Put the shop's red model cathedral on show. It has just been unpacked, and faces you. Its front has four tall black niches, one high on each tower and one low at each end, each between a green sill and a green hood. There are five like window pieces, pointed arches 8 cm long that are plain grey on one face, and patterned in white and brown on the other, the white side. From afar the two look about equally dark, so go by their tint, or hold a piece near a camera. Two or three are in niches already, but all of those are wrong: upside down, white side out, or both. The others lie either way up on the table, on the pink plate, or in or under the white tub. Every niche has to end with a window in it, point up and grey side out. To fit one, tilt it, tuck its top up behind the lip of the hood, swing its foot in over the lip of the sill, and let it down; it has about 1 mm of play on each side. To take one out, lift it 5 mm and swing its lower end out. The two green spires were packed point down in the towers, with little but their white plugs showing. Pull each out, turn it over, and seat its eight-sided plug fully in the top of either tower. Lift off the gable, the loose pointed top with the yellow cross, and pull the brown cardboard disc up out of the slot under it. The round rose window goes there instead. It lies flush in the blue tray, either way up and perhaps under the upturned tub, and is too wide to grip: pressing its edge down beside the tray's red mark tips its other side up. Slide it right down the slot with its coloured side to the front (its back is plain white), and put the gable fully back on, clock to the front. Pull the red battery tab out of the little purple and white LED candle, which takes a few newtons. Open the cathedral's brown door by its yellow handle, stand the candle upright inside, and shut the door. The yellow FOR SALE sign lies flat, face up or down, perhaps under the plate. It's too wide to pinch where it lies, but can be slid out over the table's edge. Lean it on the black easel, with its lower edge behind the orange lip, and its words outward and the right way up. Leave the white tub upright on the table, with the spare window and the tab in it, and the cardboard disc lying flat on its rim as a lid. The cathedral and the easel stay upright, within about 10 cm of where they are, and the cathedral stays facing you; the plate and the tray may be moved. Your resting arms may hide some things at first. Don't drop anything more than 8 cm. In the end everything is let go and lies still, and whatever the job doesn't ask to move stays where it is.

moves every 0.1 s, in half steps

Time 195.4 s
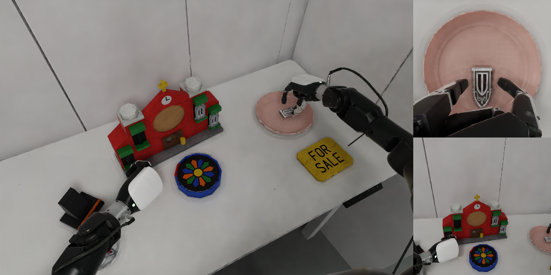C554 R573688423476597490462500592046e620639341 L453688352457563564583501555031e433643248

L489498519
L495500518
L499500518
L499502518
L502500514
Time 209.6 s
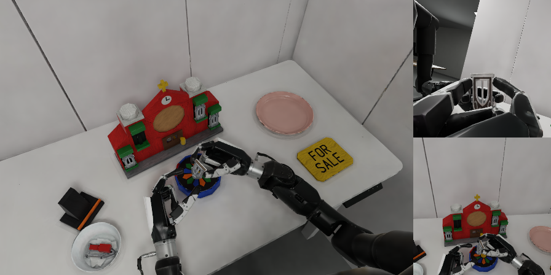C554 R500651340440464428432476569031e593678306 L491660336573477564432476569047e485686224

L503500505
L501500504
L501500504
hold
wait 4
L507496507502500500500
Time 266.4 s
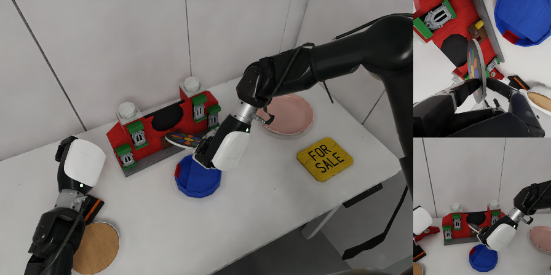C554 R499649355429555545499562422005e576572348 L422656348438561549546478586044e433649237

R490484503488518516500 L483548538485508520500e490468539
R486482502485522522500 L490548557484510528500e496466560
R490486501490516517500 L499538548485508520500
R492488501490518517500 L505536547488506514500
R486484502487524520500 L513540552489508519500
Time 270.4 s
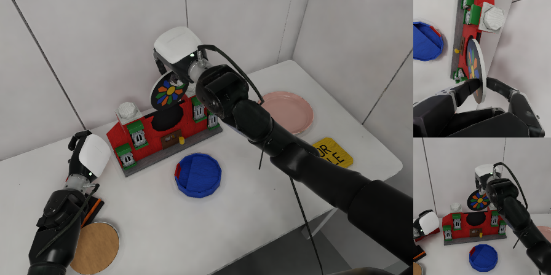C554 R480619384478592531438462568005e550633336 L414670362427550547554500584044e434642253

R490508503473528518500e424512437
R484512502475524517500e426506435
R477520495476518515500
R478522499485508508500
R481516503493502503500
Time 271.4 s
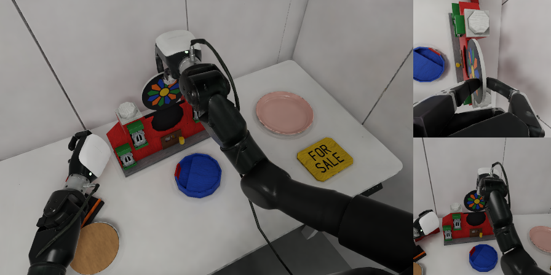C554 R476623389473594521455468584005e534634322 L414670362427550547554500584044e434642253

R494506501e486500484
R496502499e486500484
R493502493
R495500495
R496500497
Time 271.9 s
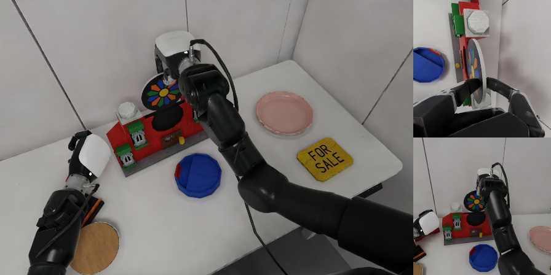C554 R475624389472594521455468584005e533634320 L414670362427550547554500584044e434642253

R496500497
R496498497
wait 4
R502508502500500498500
R501516504501500496500
R501526504
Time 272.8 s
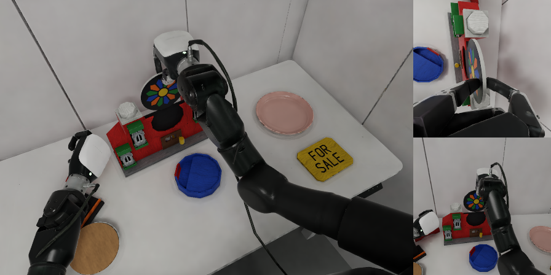C554 R475624389473594522455468583005e533634320 L414670362427550547554500584044e434642253

R502532502
R499528506e496512485
R497518510e491502489
R493520503
R496524499
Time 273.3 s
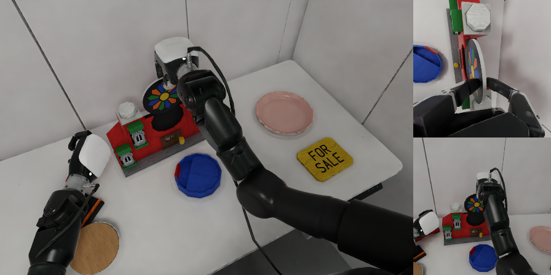C554 R475629390474594521454469583005e532636318 L414670362427550547554500584044e434642253

R499530496
R501534496
R505546495
R505550495
R503554494
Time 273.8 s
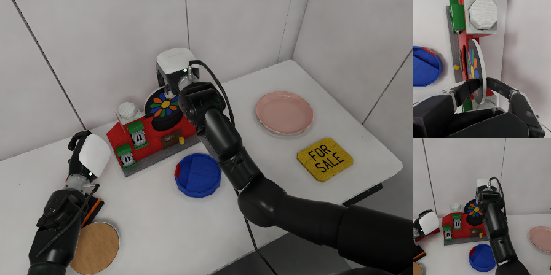C554 R475636390474594522455468583005e533641315 L414670362427550547554500584044e434642253

R501554496
R501544496
R503538496
R503534496
R502532498
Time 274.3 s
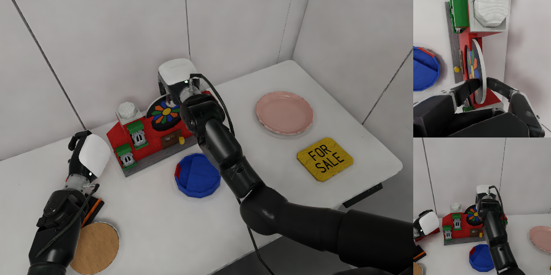C554 R475644390473594523455467583005e535646313 L414670362427550547554500584044e434642253

R502530498
R502528498
R502526498
R502526498
R502524498
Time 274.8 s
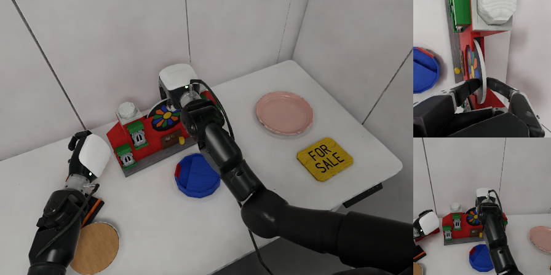C554 R475648390473594522455467583005e535647312 L414670362427550547554500584044e434642253

R502518498
R502514498
R502510498
R502510498
R502510498
R502510498
R502508498
R502506500
R502506500
R502504500
R500504498
R500504498
R500504498
R502504500
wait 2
R500506500 L493506505
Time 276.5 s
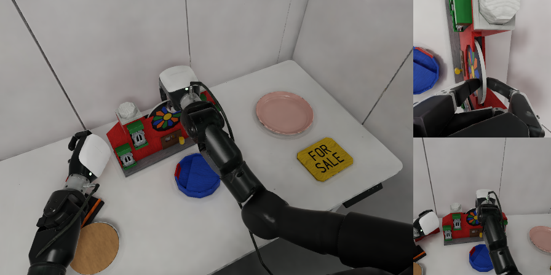C554 R475649390474594523454467583005e535648311 L414670362427550547554500584044e434642253

R498510500 L486512510
R500508502498500500526 L482516514
R500504502500500502526 L484516516
R503482494500500500515 L492508513502500502461
R505458493504500503505 L501502508502500502461
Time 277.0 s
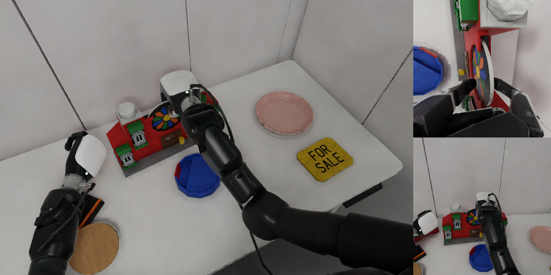C554 R476653389475595518454472584019e536649311 L410673364427550546554501584025e436642257

R505446495506500503500 L505500505500502500487
R500450498508500503500 L504500503500502500488
R500450500510498503500 L504498503500502500488
R500448498510498503500 L504498503500502500488
R500448498510500503500 L504500503
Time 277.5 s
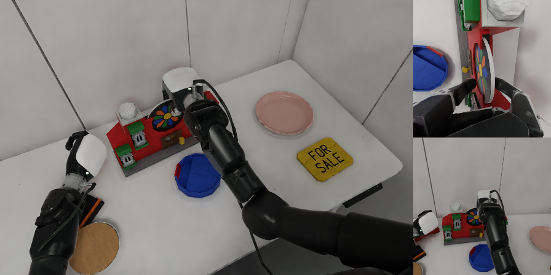C554 R477650387476595517454473585022e536648311 L410673365427549547554501584025e436642257

R498448500510500503500
R498448500509500505500
R498448498509498505500
R498448500509498505500
R496454501510500503500
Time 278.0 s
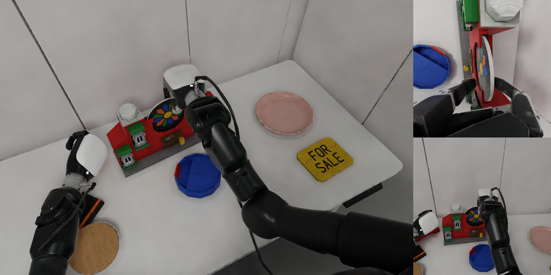C554 R478646386476596517454473585022e536648312 L411673365427549547554500584025e436642257

R493460503510500503500
R493462503510500503500
R494464501509498505500
R494464501509498505500
R494472501508498503500
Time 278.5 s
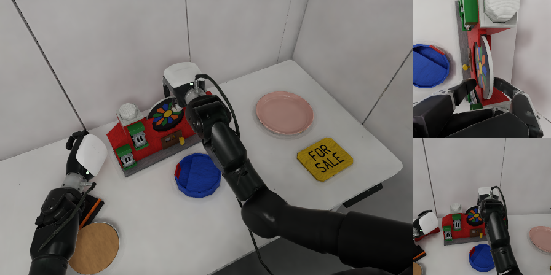C554 R479644386475595518454472585023e535647312 L411673365427549547554500584025e436642257

R494476501506498503500
R494476501506500503500
R494480499506500503500
R496484499
R496484499
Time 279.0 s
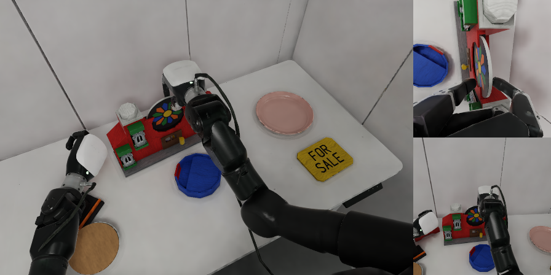C554 R478643386475595520454471584023e535647312 L411673365427549547554500584025e436642257

R496488499
R496490499
R496492499
R498494500
hold
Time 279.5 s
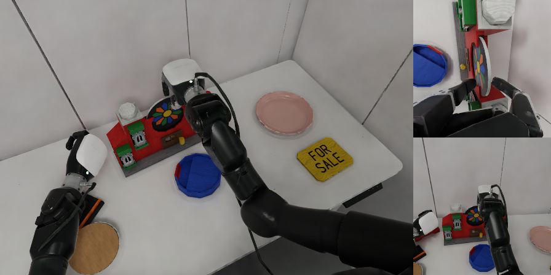C554 R478642387475594521455469584023e535647312 L411673365427549547554500584025e436642257

hold
R495500503
R495502509
R496510512
R502522516494502497500
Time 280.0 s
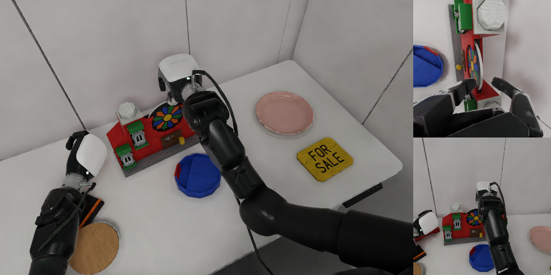C554 R476638387473593524454466582023e534645312 L411673365427549547554500584025e436642257

R504524513494502497500
R507522509494502499500
R511522508494502499500
R511522508494502499500
R511524508494502497500
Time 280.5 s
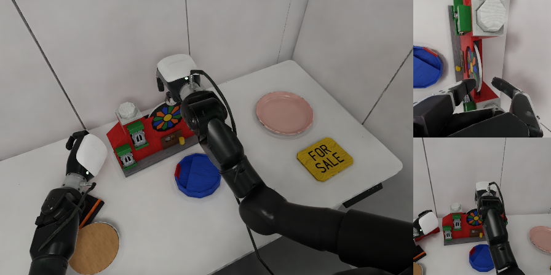C554 R475638387473593524454466582023e534645313 L411673365427549547554500584025e436642257

R511524508494502497500
R509518505
R504514503
R502508500
hold
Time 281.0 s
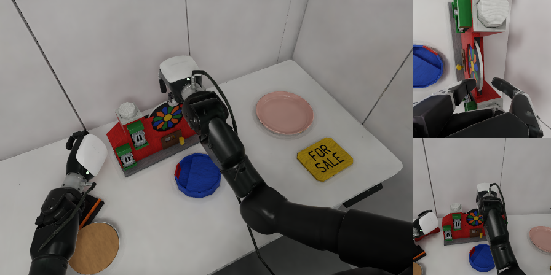C554 R476641388474594522454468583023e535646313 L411673365427549547554500584025e436642257

hold
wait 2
R514480502504498501500 L498474500
R528462502510496503500 L496448497
R554464506522494503500 L493424505506500503490
R570476504528490500500 L482408510511502508490
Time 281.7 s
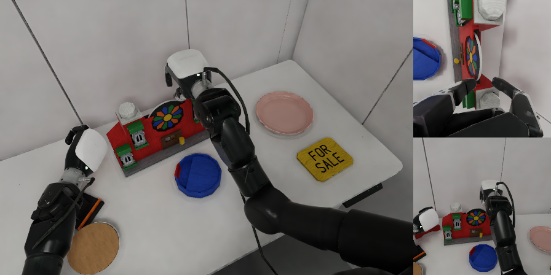C554 R482635389471591529452460578023e539649315 L412666366427549548556501583025e434639257

R564496503522492499500 L482426510509502507490
R565508511519496495500e571546524 L484428512509502509490
R566510515521494491500e582542534 L490426517509504511490
R574510523524496487500 L491418519510506512490
R577512529522500489500 L503418525511508510490
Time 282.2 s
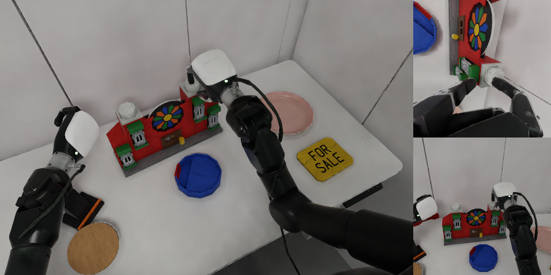C554 R496636391472587541446451568023e553658319 L410652369426541554558499581025e432633258

R572514530521500491500 L511422526511508508490
R568514530521502493500 L518422529511508508490e495456520
R566516536521504497500 L528426530509508505490e497458522
R561516537520506503500e563528499 L534428533509508505490
R559516539520508505500 L538428534510508503490
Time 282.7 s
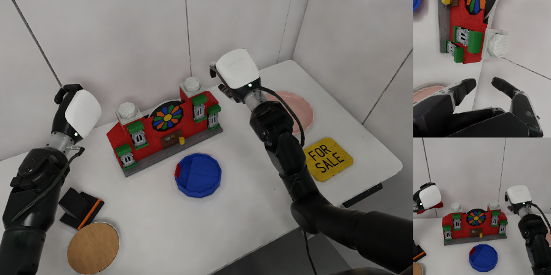C554 R510637399474578557446440559023e567665320 L415636375428533561564497577025e432625262

R541516526512506504500 L527452522506504501490
R539524524510502501500 L537458525504506501490
R548522531514500502500 L546458529504506501490
R563526539516500500500 L554450534506506501490
R545526527508500497500 L564448535508506501490
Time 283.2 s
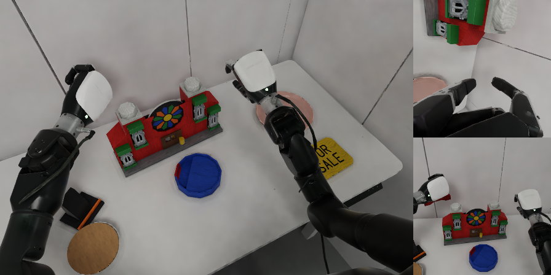C554 R522640407473568568450430551023e578669319 L424625382430529566567495574025e434621268

R523518511 L566450536508504501490
R502508500 L566454536508504503490e520474533
R494500497 L568452534509502505490e520474533
R494498497 L566448532511500510490
R494498499 L566448532511498510490
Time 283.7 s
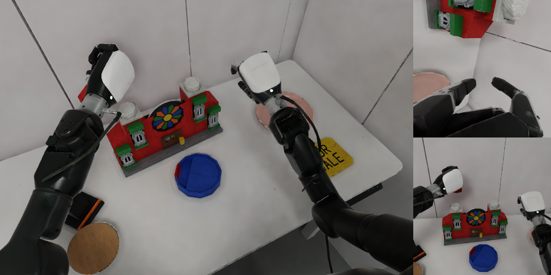C554 R524642408474569568449430551023e581670319 L438615390429522567568494573025e438616275

R496498499 L575462525502504502490
L585476516493512495490
L583482510489514492490
L580486503487516492490
L581492499485518492490
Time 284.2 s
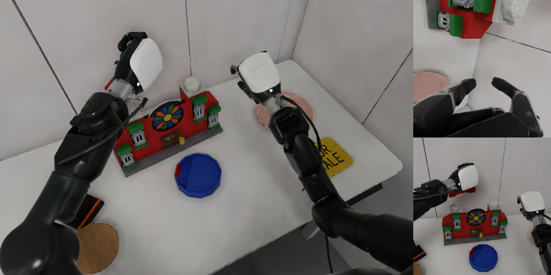C554 R524642408474569568449430551023e581670319 L456612392437530572574496567025e442612280

L575494497485516492490
L574496492485516492490e507456509
L576498491485518492490e505450507
L566494489486516498490
L538490491492510501490
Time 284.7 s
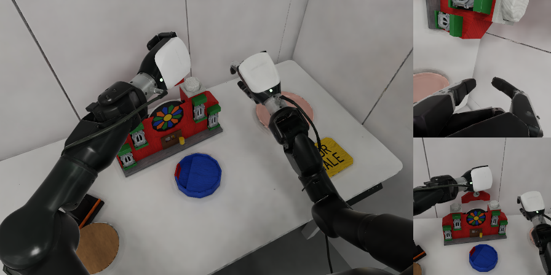C554 R524642408474569568449430551023e581670319 L473613391450544574583499556025e444604283

L530496490494510497490
L530508488493510495490e497470495
L524512487493510495490e497466495
L503506494498504500490
L482504499
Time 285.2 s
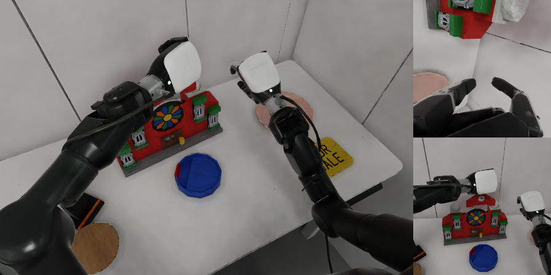C554 R524642408474569568449430551023e581670319 L480616389457550575587500550025e444600283

L478508501503498496490
L478512501
L478514501503496496490e493490493
L478514501503496496490e493488493
L478512501
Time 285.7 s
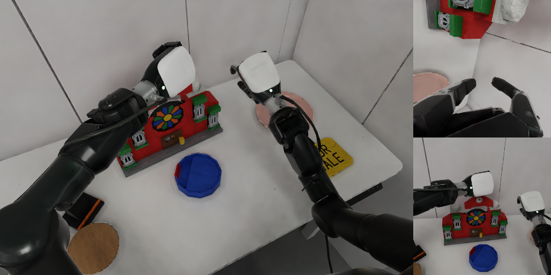C554 R524642408474569568449430551023e581670319 L477619389458550576587497550025e443600282

L486502500
L488496500
L492496501
L492498501
L492498501
L494498499
L494498499
L496498499
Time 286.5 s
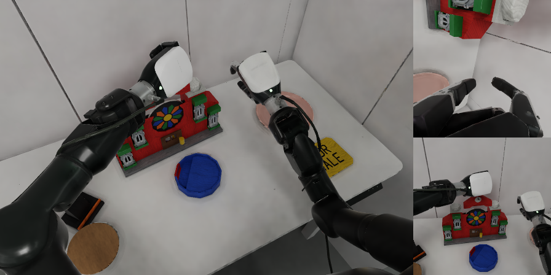C554 R524642408474569568449430551023e581670319 L475619389457549576586497551025e443600282

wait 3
L500512502498500498490
L501524504497502495490
L499528504
L494530501
L493522495
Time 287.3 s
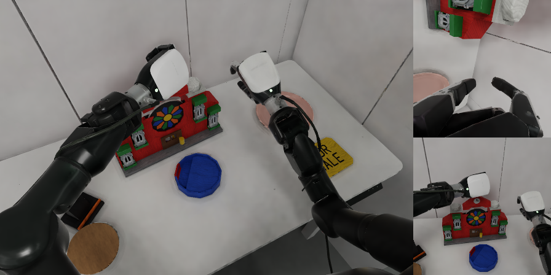C554 R524642408474569568449430551024e581670319 L473622389459551575586495551025e443602281

L489512492
L491508493e493490493
L493506495e497488495
L498514500499500506490
L504520503497498506490
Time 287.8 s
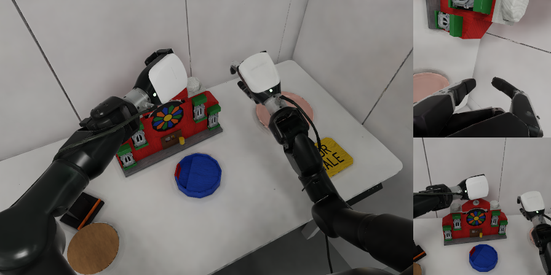C554 R524642408474569568449430551024e581670319 L473624388459551576586495550025e442601281

L504518503
L508520503495500505490
L507520505495500507490
L509520505495500509490
L508518503497500506490
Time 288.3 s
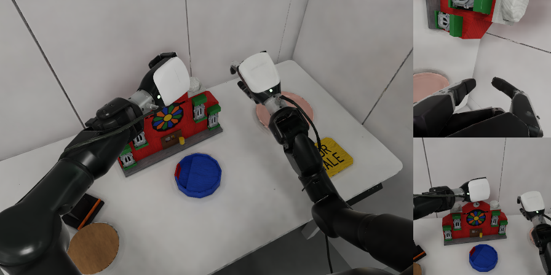C554 R524642408474569568449430551024e581670319 L473627389457551575586498551025e443602282

L508518503
L506520503e505500505
L506518503e505498505
L504512501
L504506501
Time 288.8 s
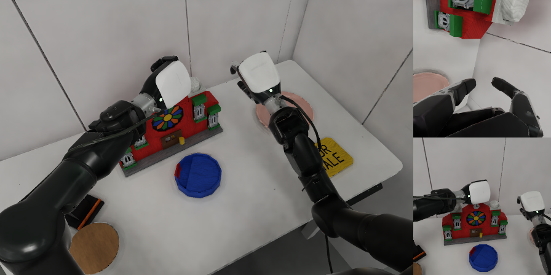C554 R524642408474569568449430551024e581670319 L473629389456551574586500551025e444602282

L504506501
L504506501
L504506501
L502506500
L502504500
L504502499
hold
L500498500500502500529
L498496500500500500529
L511472479500500500517
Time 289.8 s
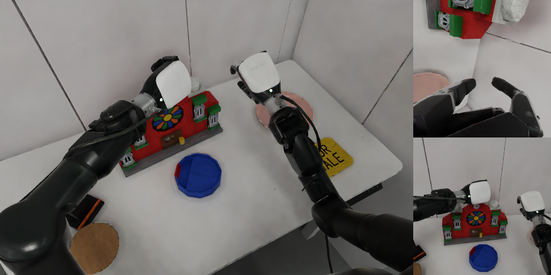C554 R524642408474569568449430551024e581670319 L474630389456551574586500551041e444601282

L522450457500498498505
L519428466504492484500
L500416488508484473500
L478420501506476469506
L465426501503472468506
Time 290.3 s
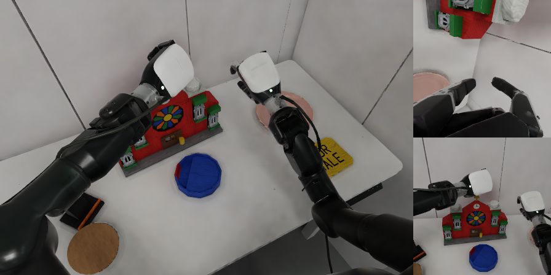C554 R524642408474569568449430551024e581670319 L476617385458559569578486561043e442597280

L463438507498470473508
L462446515493468479507
L467462522486466486508
L472472526483464492507
L479488521483466494509
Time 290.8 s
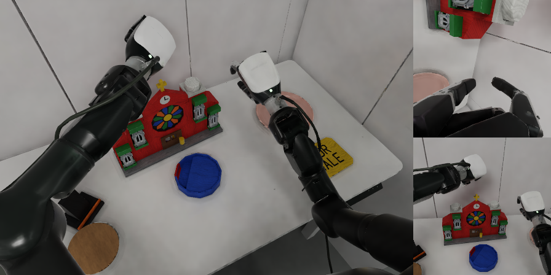C554 R524642408474569568449430551024e581670319 L466610388450572547555484582051e446592283

L478498515483466492508
L469522502484470486509
L463540491485472480507
L471532490490482484505
L470544484488486484500
